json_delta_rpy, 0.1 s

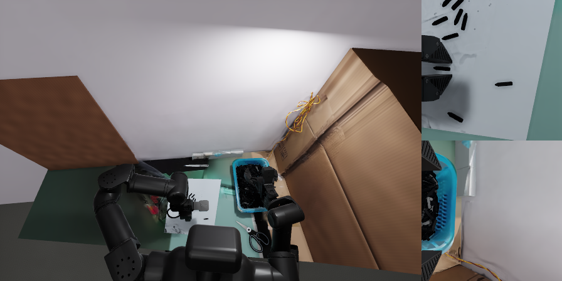R 484 -231 145, 79 13 -60, 17 -99 1, 108. L 230 121 15, 0 0 -100, -100 -9 0, 17. Camera 71 12 1225, 46 2 -89, 7 -100 2

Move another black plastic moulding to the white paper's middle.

{"left": {"grip": 0.14}}
